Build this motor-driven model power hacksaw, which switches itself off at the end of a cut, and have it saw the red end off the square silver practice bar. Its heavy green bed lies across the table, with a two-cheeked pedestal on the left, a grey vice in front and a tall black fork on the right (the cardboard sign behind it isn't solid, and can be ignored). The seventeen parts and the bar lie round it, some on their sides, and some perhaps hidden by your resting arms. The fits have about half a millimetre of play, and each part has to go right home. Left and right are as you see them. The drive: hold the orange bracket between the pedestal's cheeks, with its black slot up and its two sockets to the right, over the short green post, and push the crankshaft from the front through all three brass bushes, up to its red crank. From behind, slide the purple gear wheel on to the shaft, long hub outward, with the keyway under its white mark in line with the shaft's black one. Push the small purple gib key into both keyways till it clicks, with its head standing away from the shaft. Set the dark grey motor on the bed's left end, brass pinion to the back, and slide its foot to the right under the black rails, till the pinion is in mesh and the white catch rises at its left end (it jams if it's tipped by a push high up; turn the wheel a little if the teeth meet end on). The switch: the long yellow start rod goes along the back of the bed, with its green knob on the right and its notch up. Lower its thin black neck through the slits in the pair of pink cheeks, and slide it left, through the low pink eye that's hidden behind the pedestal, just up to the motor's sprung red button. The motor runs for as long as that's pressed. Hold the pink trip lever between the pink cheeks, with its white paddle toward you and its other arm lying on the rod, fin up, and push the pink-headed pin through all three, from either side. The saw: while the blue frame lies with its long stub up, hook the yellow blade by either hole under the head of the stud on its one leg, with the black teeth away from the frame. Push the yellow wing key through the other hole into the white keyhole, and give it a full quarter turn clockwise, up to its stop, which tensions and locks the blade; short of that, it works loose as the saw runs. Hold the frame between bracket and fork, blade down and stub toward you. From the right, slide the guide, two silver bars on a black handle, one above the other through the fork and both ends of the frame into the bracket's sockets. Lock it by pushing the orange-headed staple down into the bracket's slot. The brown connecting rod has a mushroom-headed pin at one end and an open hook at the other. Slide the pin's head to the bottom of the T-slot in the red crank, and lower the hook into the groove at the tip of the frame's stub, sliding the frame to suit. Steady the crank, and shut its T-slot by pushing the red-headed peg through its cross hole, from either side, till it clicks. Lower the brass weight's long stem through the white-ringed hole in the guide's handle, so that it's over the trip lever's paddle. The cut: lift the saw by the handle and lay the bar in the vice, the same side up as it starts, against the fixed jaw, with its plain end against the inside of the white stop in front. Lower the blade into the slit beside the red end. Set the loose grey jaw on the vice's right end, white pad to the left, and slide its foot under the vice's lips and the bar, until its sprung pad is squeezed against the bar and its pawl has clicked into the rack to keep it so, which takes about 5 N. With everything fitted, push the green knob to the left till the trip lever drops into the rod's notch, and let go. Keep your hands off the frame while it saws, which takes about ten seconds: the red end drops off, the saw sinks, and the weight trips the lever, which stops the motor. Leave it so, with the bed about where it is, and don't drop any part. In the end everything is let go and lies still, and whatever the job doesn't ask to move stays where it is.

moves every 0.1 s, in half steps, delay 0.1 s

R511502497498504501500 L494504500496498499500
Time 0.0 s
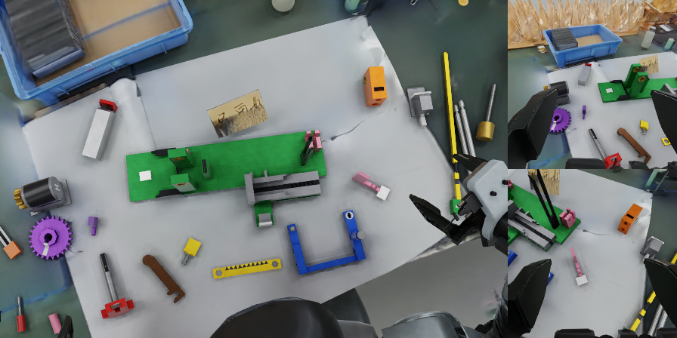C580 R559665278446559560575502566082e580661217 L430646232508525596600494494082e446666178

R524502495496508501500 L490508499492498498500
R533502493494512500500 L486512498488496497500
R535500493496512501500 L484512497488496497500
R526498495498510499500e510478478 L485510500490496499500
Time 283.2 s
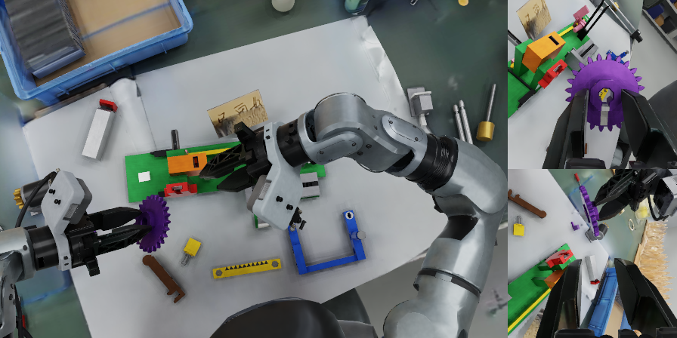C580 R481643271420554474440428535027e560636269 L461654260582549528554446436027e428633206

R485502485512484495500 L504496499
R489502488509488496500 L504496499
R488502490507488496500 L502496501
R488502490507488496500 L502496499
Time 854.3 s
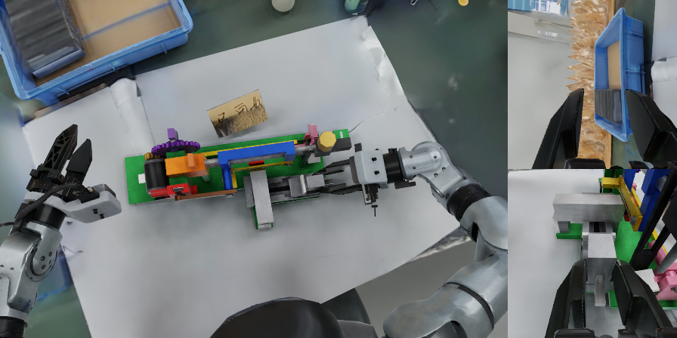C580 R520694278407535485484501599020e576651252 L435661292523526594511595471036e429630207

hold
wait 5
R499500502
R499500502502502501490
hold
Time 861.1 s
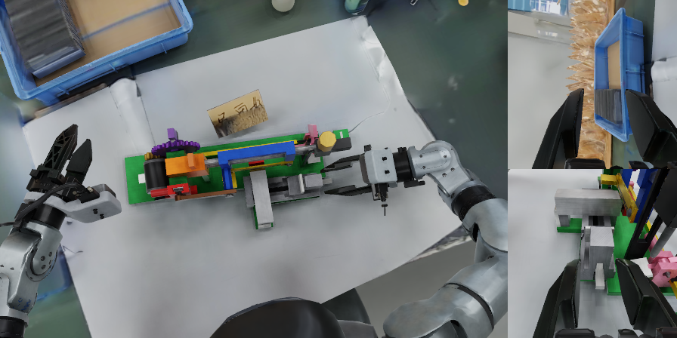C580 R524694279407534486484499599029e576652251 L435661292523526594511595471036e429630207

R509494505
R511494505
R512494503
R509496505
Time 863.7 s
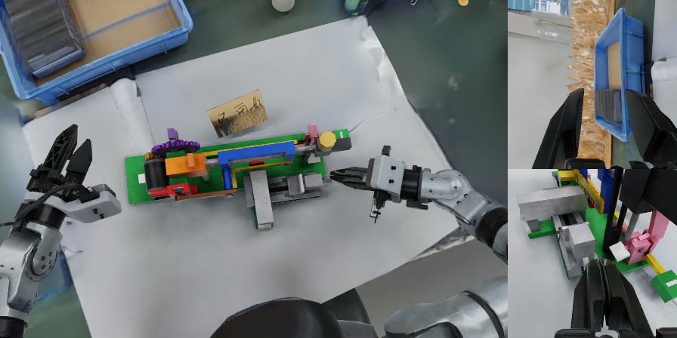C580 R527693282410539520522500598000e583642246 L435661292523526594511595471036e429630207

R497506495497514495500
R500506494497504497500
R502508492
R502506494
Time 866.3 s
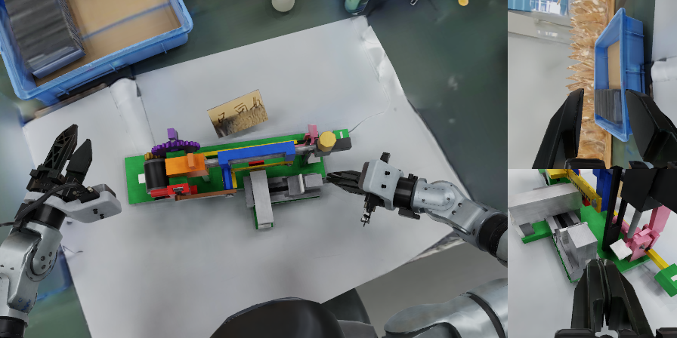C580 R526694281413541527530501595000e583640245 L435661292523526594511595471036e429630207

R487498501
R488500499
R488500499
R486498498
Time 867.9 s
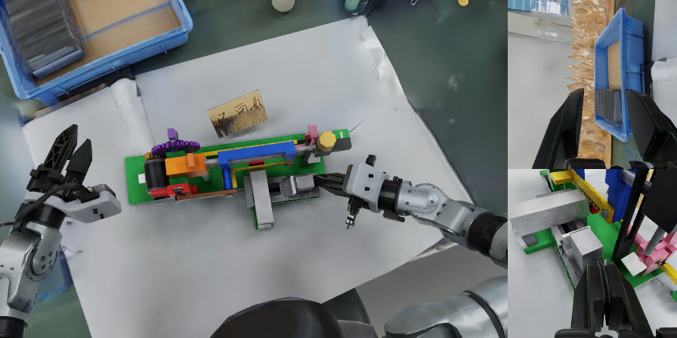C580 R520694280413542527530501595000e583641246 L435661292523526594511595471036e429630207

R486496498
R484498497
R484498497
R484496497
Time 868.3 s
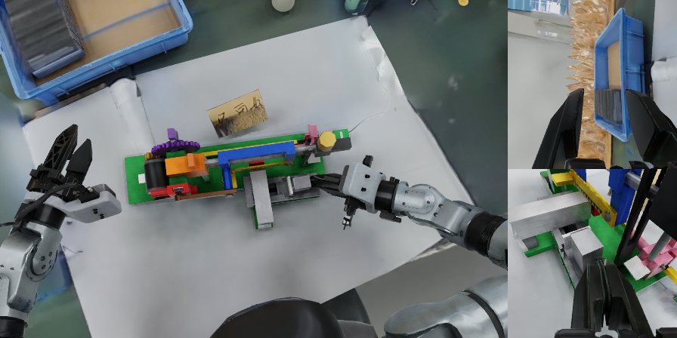C580 R519694280413542527530501595000e583641246 L435661292523526594511595471036e429630207

R486496498
R484496497
R484496497
R484496497
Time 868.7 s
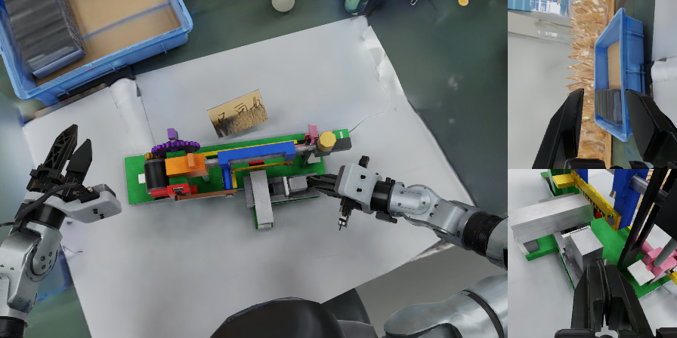C580 R517694280413542527530501595000e582642247 L435661292523526594511595471036e429630207

R488498499
R488498499
R486496498
R486496498
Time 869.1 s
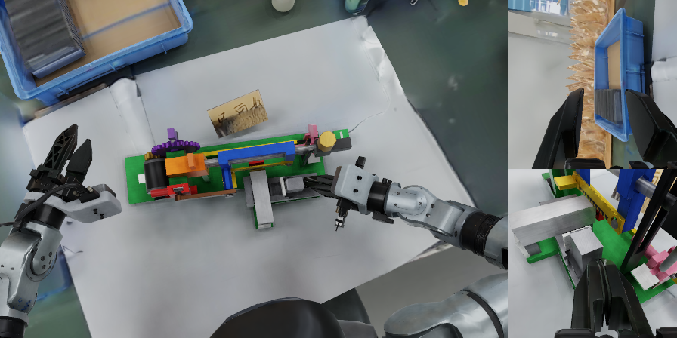C580 R516694280413542527530501595000e582642247 L435660292523526594511595471036e429630207

R484496497
R484496497
R484496497
R484496497
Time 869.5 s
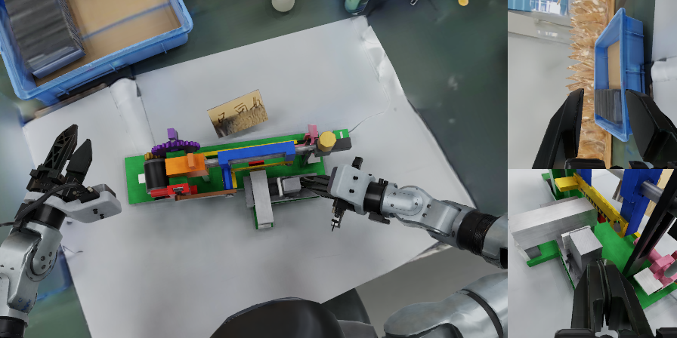C580 R514694279413542527530501595000e582643247 L435660292523526594511595471036e429630207

R484496497
R484496497
R484496497
R482496497
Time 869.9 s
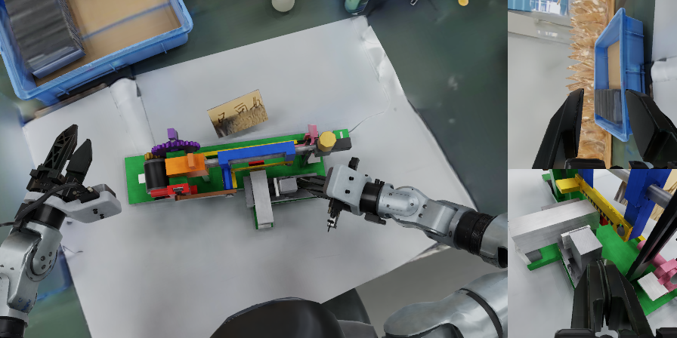C580 R513694279413542527530501595000e581643248 L435660292523526594511595471036e429630207

R484496497
R484494497
R484494497
R483494495
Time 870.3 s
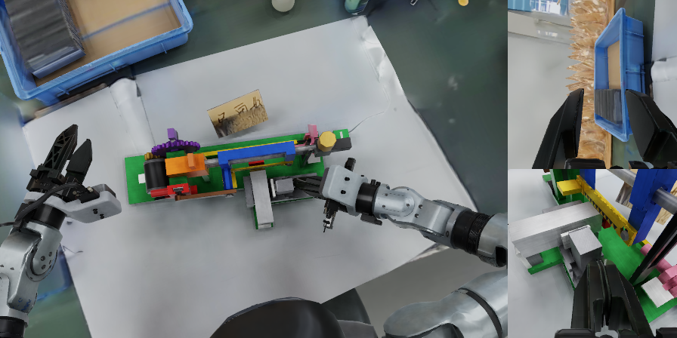C580 R511694279413542527530501595000e581644248 L435660292523526594511595471036e429630207

R483494495
R482496497
R482496497
R482494497
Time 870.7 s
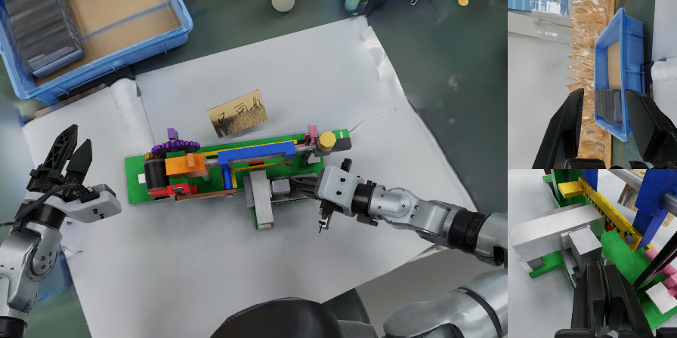C580 R510695279414543527531501595000e581644249 L435660292523526594511595471036e429630207

R481492494
R479490494
R477490493501496504500
R477490493501496504500
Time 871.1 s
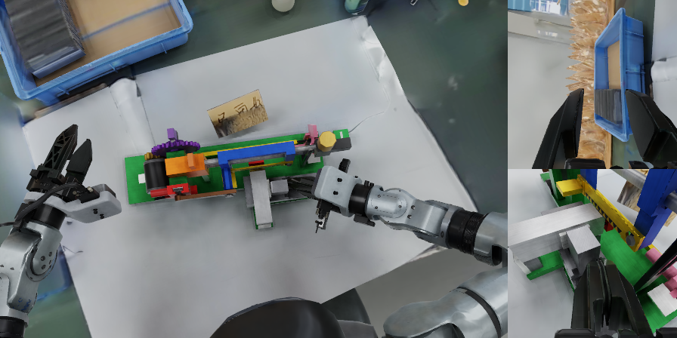C580 R509695279415544528531500595000e580645249 L435660292523526594511595471036e429630207

R475490493501496504500
R475490493503496505500
R477488491502494507500
R478486490502494509500
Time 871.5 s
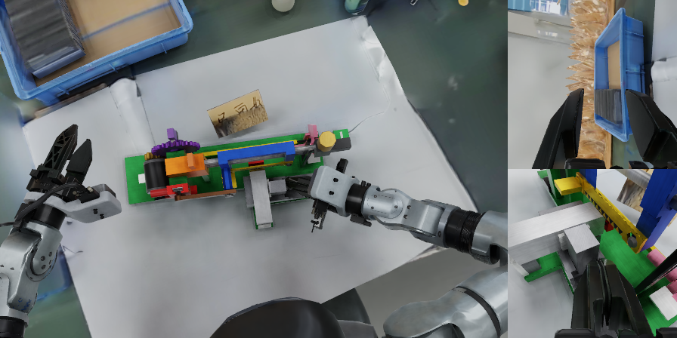C580 R509696279416545529532499595000e580645249 L435660292523526594511595471036e429630207

R500500500500500500500
hold
hold
R494496498
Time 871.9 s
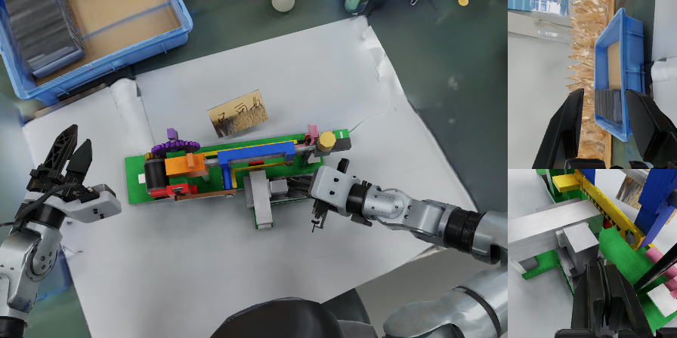C580 R509696280416546530533498595000e580645249 L435660292523526594511595471036e429630207

R493496496
R493496496
R491494495
R487494494499498504500
R485492494500496506500
R483490493500494506500
R483490493500494506500
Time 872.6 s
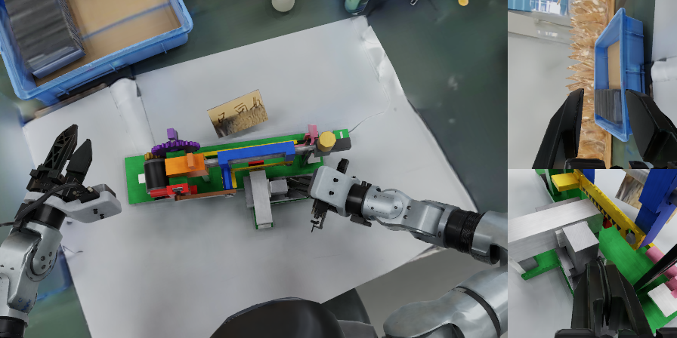C580 R509696280416546530533499594000e580645249 L435660292523526594511595471036e429630207

R482488491500494506500
R480486490500494508500
R478486490500494508500
R476484489500494508500
R476484489500494508500
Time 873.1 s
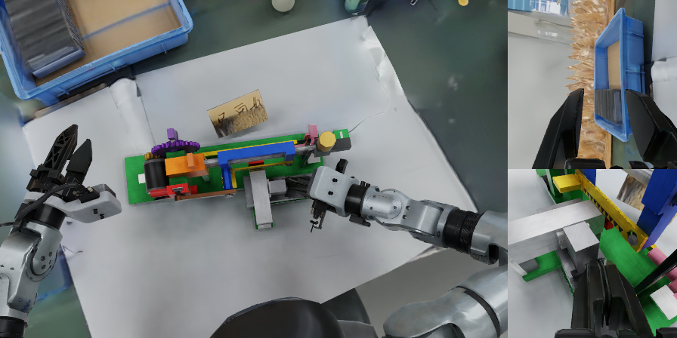C580 R509696280416545530533499594000e580645249 L435660292523526594511595471036e429630207

R475482486500492508500
R473480486499492510500
R471476483499490512500
R470474483501490513500
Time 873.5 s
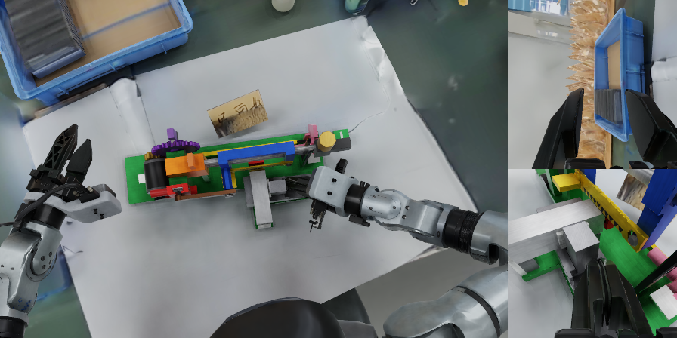C580 R509696280416546530533499594000e580645249 L435660292523526594511595471036e429630207

R470472481501490513500
R470472481501490513500
R470472483500490515500
R470474483500490515500
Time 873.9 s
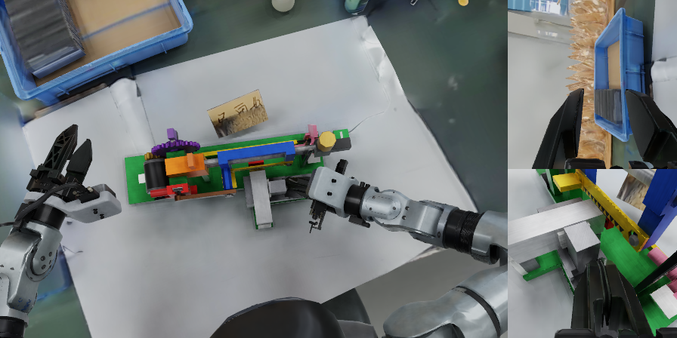C580 R509696279417546530533498594000e580645249 L435660292523526594511595471036e429630207

R471474483500490515500
R471474483500490515500
R471474483500490515500
R470474483500490515500
R471474483500490515500
R483474487500490515500
R493476488500490515500
R496478491501492513500
R506480493502494509500
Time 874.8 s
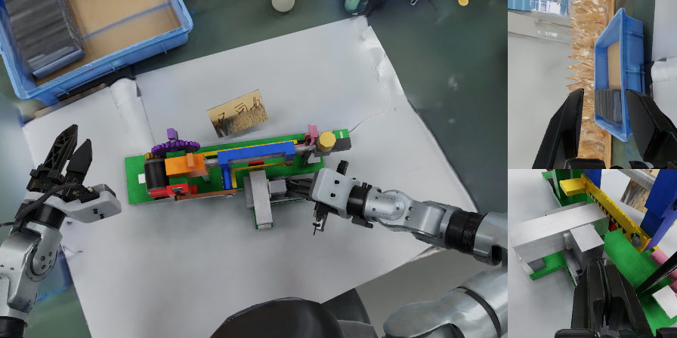C580 R509695278415544528531500595000e581644249 L435660292523526594511595471036e429630207

R513476491502496507500
R517476490502496507500
R523480492
R523480492503498503500
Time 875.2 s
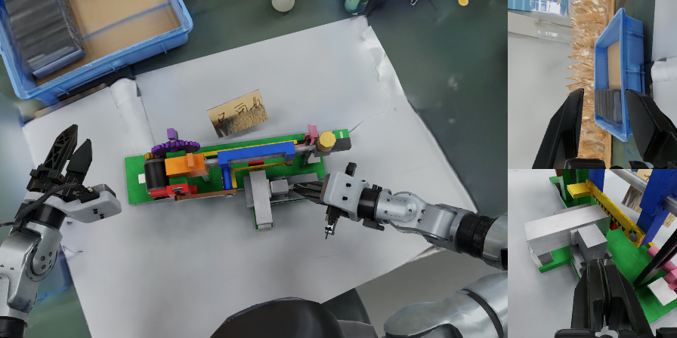C580 R512693276413542526528500596000e582641247 L435660292523526594511595471036e429630207

R525482493503498503500
R524480495505496504500
R525480499509494505500
R529482502510494503500
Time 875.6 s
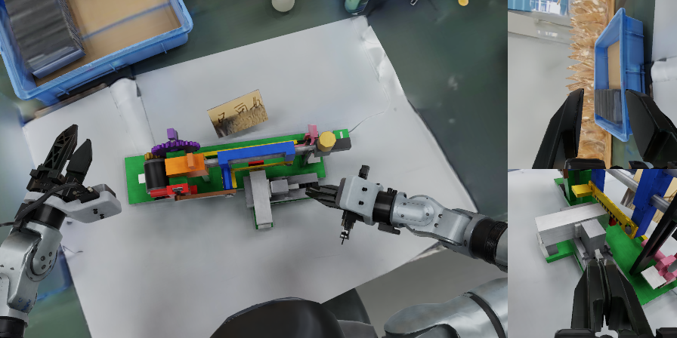C580 R517690275412541525527499596000e584637245 L435660292523526594511595471036e429630207

R529482502510492503500
R529482500510492501500
R529482500510494501500
R525486501508494502500
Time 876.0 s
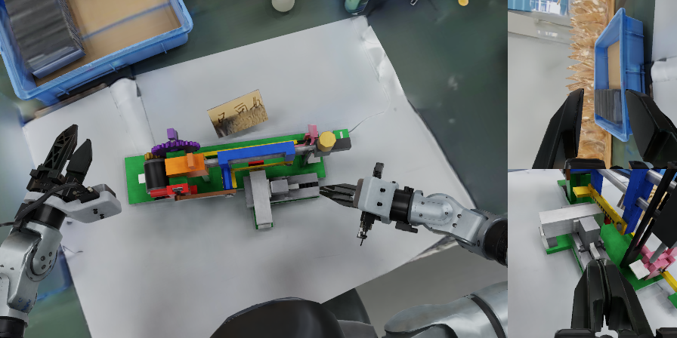C580 R523688275411539523523495597000e584635244 L435661292523526594511595471036e429630207

R523488509508496500500
R524492517509498498500
R527492522509500496500
R528494527509502498500
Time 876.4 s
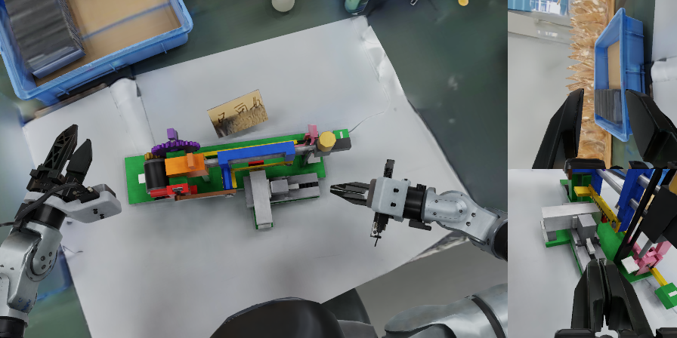C580 R526686276410538522520490597000e585633244 L435661292523526594511595471036e429630207

R530494527509502498500
R530494527509502496500
R524494524507502498500
R520498524503506497500
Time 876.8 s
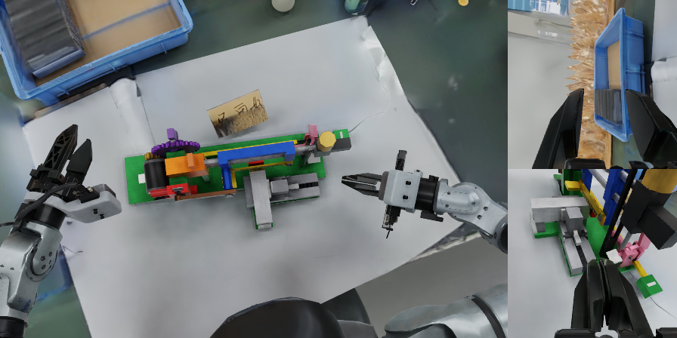C580 R531686279411539524519485597000e584633244 L435661292523526594511595471036e429630207

R521502529501510498500
R522506533499512496500
R523508536497512495500
R523506536497512495500
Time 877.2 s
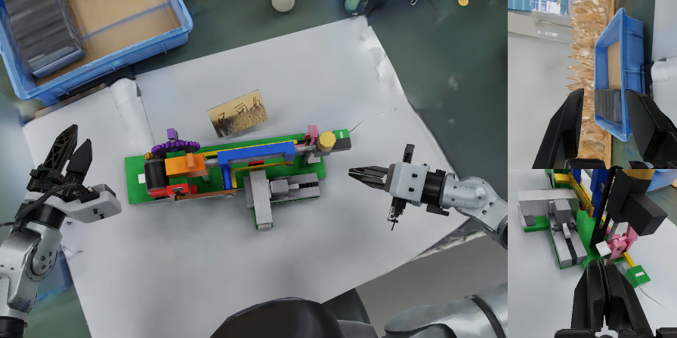C580 R534687283413541527523486596000e584634244 L435661292523526594511595471036e429630207

R523506536497512495500
R518504530499510498500
R515508529497512497500
R516512530494514498500
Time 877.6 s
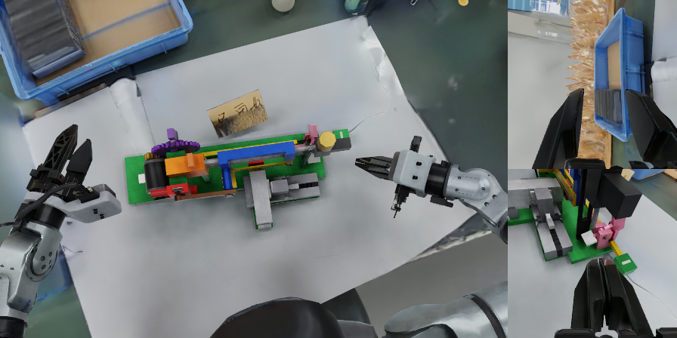C580 R537688287415544530528488595000e584635245 L435661292523526594511595471036e429630207

R517514534492514498500
R519516535490516497500
R518514532492514498500
R514514531492514498500
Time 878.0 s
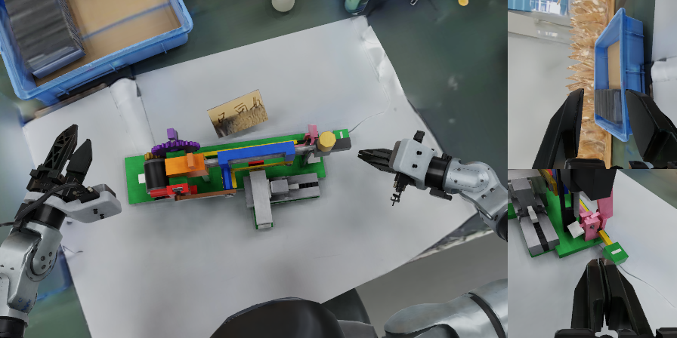C580 R539691291418547533534492594000e584637245 L435661292523526594511595471036e429630207

R508514529492512500500
R506514529494512500500
R507514527494512500500
R507512527494510498500
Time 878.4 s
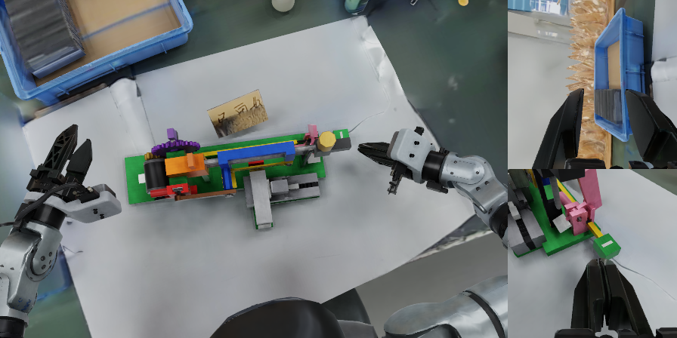C580 R540695295420549535539498592000e583640247 L435661292523526594511595471036e429630207

R505508524496510499500
R506508523496508499500
R503506520498506501500
R501504519
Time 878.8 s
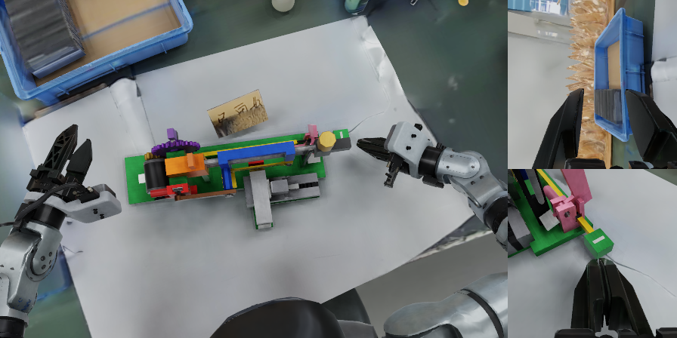C580 R540697297422550536542501591000e582642248 L435661292523526594511595471036e429630207

R501502519500506500500
R499500518
R499502516
R499502516
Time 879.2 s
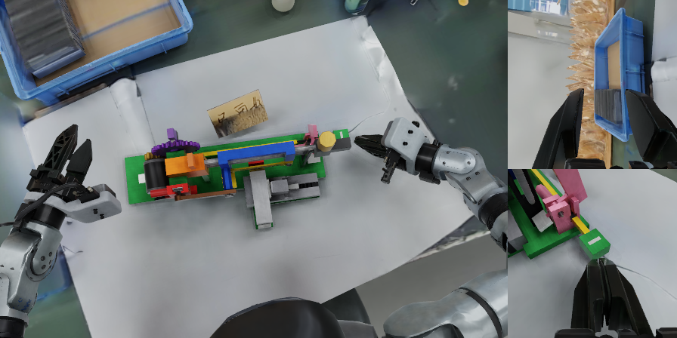C580 R539699299422550537544502590000e581644249 L435661292523526594511595471036e429630207

R502502515
R500502515500502500500
R501502513
R500502515
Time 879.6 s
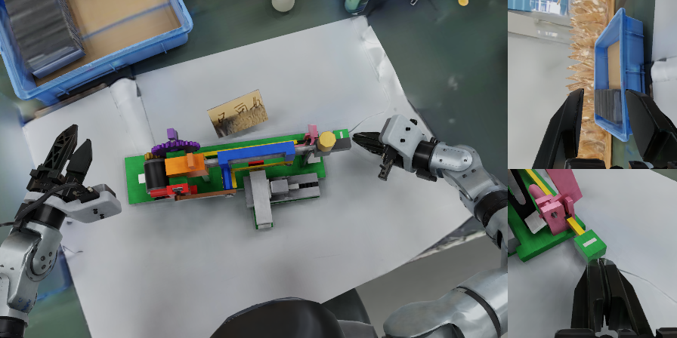C580 R538700300422550537544503590000e580645249 L435661292523526594511595471036e429630207

R500500515500504500500
R498500514
R499502512
R498502514
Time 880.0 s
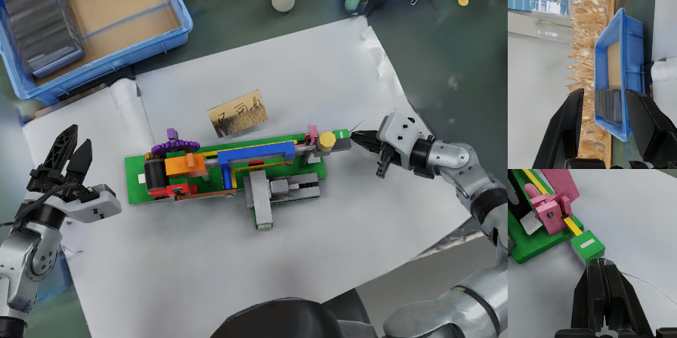C580 R538700301422551537545504589000e579646250 L435661292523526594511595471036e429630207

R500502515
R501500511
R502498509
R502496507
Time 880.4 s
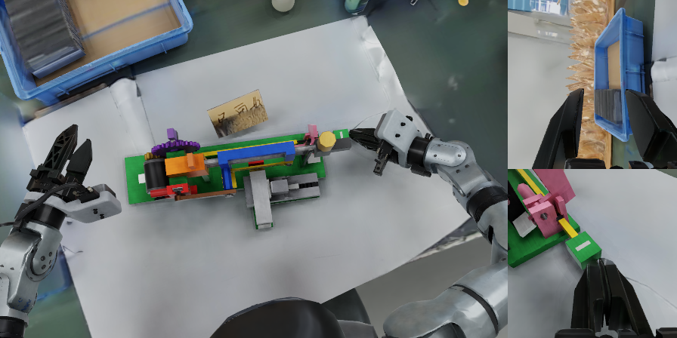C580 R537701302422550538546504589000e579647251 L435661292523526594511595471036e429630207

R502496507
R502496507
R502496507
R502496507
R502496507
R502496507
R503496505
R501496504
R501496504
R501496504
R503498505
R503498505
R503496505
R501496504
R501496504
R503496505
R503496505
R503498505
R503498505
R501496504
R501496504
R501496504
R505496506501504496500
R509494505500506494500
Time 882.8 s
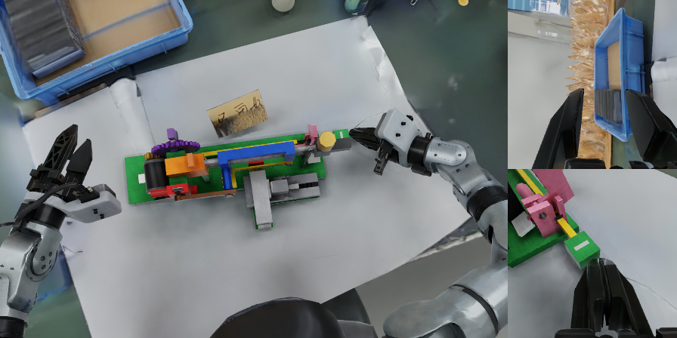C580 R538701303423551538546503589000e579647251 L435661292523526594511595471036e429630207

R507496504500504494500
R503498503
R503498503
R499498504501500502500
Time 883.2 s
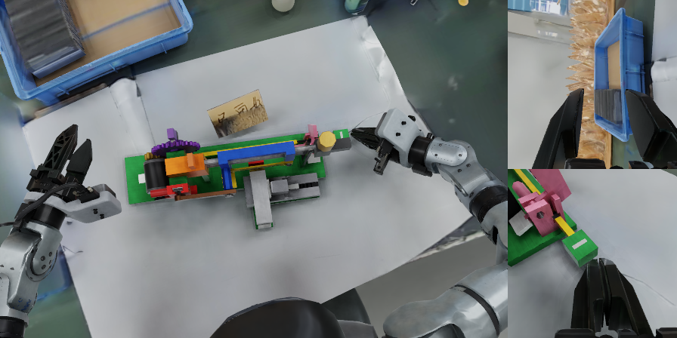C580 R538701303425553539547503588000e579645250 L435661292523526594511595471036e429630207

R496498505503498505500
R498498506
R500496506
R502494507
